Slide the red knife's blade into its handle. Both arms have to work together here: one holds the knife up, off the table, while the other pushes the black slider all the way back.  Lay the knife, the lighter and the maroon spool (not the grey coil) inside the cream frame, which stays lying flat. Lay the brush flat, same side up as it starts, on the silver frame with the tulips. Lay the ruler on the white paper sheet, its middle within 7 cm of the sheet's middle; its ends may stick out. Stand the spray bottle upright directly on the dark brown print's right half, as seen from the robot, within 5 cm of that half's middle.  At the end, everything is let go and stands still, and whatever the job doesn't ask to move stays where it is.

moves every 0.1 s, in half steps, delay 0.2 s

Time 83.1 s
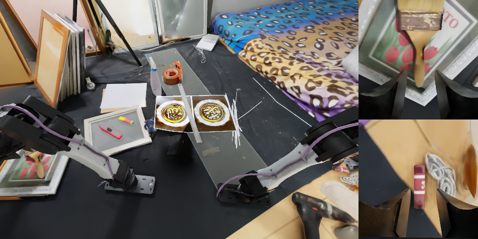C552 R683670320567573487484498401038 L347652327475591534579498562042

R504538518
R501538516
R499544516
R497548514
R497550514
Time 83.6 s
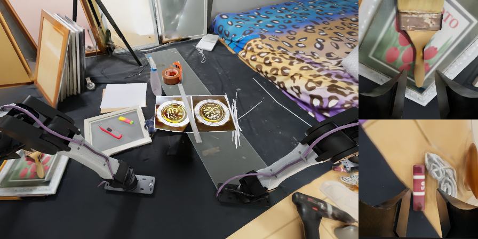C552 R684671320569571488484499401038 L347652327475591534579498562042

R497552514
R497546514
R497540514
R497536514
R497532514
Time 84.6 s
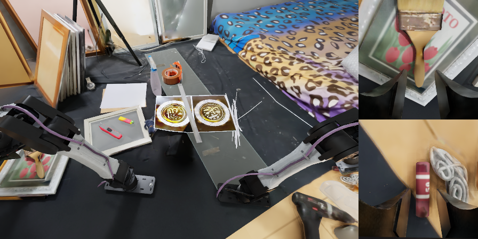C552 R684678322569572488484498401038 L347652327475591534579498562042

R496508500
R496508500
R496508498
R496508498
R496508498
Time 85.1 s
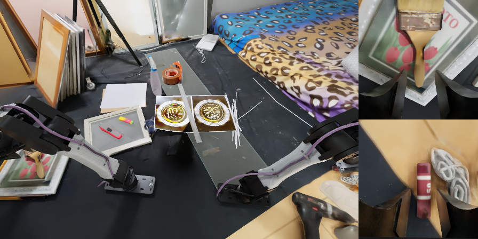C552 R684678322569571488483499401038 L347652327475591534579498562042

R496508498
R496508498
R496504498498500504462
R496502498498500504462
R494502497498500504480
R493502495498500504482
R493502495498500504482
R493502495498500504482
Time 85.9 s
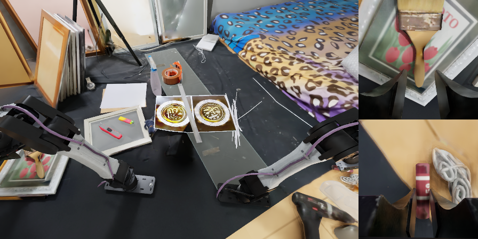C552 R684678322569571488483500401019 L347652327475591534579498562042

R493502495
R493502495
R493502495
R494502497
R496500496
R496500496
R496500496
R496500498
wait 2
R496458500
R494414501
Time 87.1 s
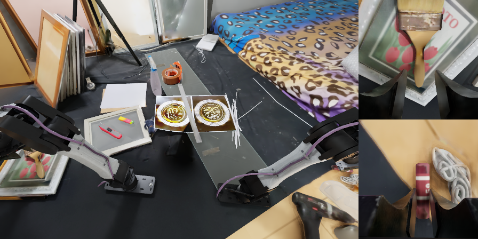C552 R684678322569572488483499401019 L347652327475591534579498562042

R474376506500488500490
R461342512503476494490
R481354516507478485490
R470366527508466481490
R453390532509456483490
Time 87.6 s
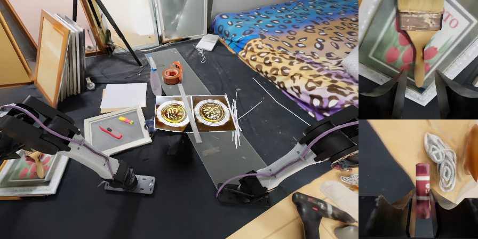C552 R676665321563577489489495401019 L347652327475591534579498562042

R431410536507454485490
R425418541509454483490
R430428542508458481490
R457442536509468483490
R457450534509470483490
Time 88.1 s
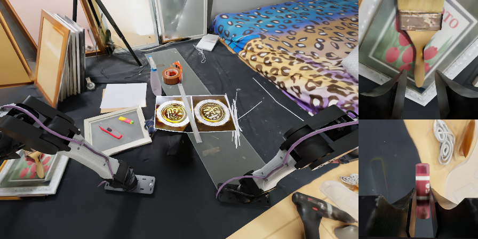C552 R661655323562578503510496401019 L347652327475591534579498562042

R451454537510472481490
R431458538510468481490
R455452534510474479490
R459452534512474479490
R453458534512472481490
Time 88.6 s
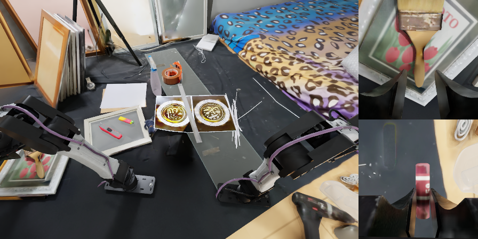C552 R646654326560579513525497403019 L347652327475591534579498562042

R433464538513468483490
R455460534512472481490
R455462534512472481490
R449466535513472483490
R431470538513466485490
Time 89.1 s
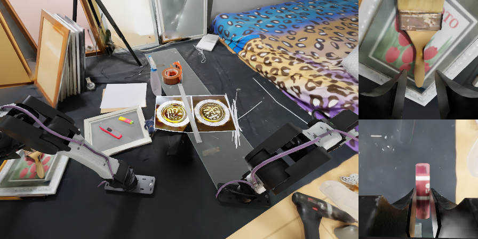C552 R633653329558578522538498408019 L347652327475591534579498562042

R451466535513474483490
R451468533513474485490
R445472533513472485490
R429474534513470487490
R451472531515476487490
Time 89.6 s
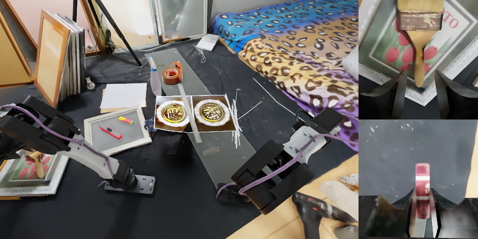C552 R619653332554578531553498415019 L347652327475591534579498562042

R451472531515478487490
R445476531513478489490
R425478535515472489490
R452476526515484489490
R454478522515488489490
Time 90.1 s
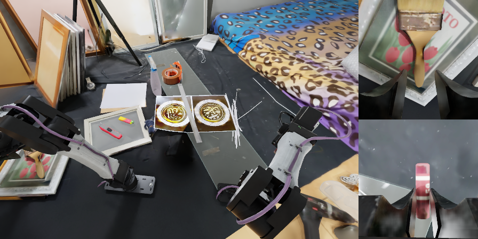C552 R603652336546578543570498428019 L347652327475591534579498562042

R448478525515488491490
R430478530517482490490
R454478526519490492490
R456480524517492492490
R450482527518492494490
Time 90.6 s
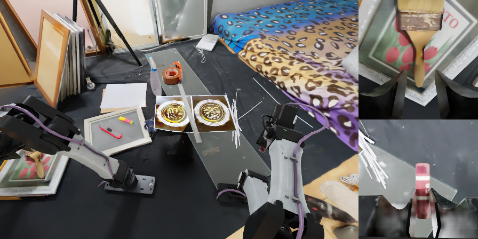C552 R588652339538578550582497443019 L347652327475591534579498562042

R431480532520484494490
R454478528522494496490
R456478528522498498490
R449478531522496498490
R425478537522486500490
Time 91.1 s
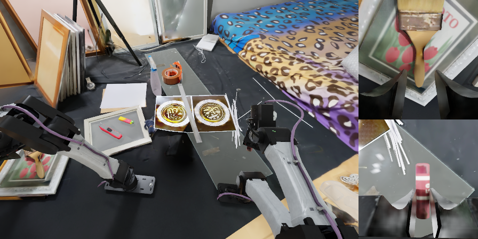C552 R576653340533578553588495454019 L347652327475591534579498562042

R447476535522494502490
R449474539522498504490
R440470544525494506490
R416468548525486506490
R434462548527492508490
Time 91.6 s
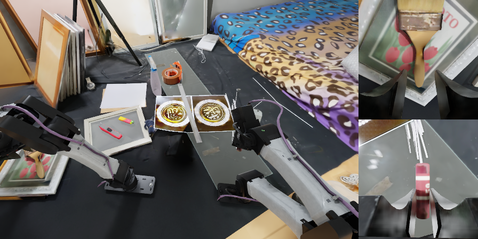C552 R563655341526578557594492468019 L347652327475591534579498562042

R432460552529492511490
R423460555529488513490
R399458559529480515490
R415454560530486519490
R413456560530486521490
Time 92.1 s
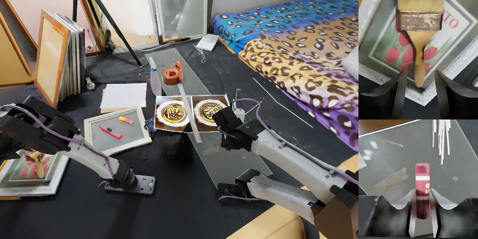C552 R551656343519579558598488483019 L347652327475591534579498562042

R405456559530482521490
R383456561528474522490
R403456557526480522490
R401456557526480524490
R392456554524476524490
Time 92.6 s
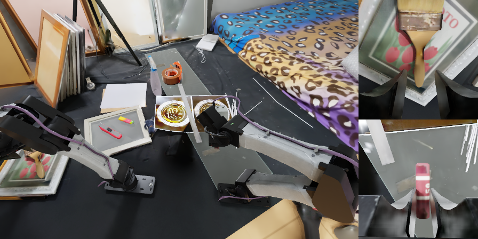C552 R538657346511579560599488497019 L347652327475591534579498562042

R372458554522468524490
R392458550522474524490
R390456548520472524490
R384456549520470524490
R366456548518464524490
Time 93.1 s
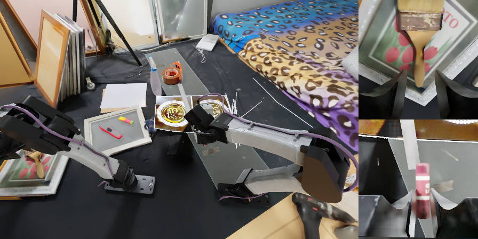C552 R526658350502579562599489510019 L347652327475591534579498562042

R387458542518470526490
R385456542518470526490
R379454543518468526490
R360454547516462527490
R381454541516470527490
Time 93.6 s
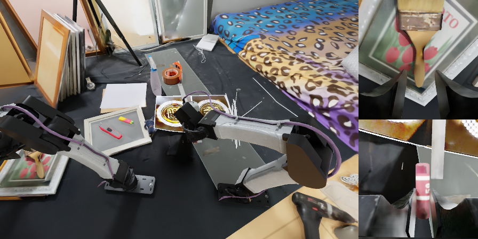C552 R512659353491579560596490527019 L347652327475591534579498562042

R381452539516470527490
R377452537516466527490
R361452541516462527490
R383452535516468527490
R381452535516468527490
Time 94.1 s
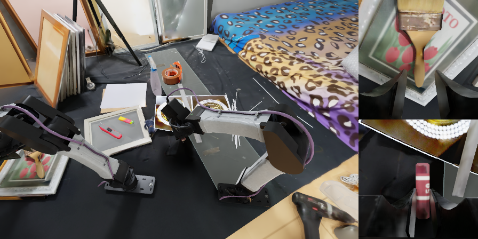C552 R497660356480580556590492544019 L347652327475591534579498562042

R377452535516466527490
R359452539516462527490
R380452531514468527490
R380450531514466527490
R376448531514464527490
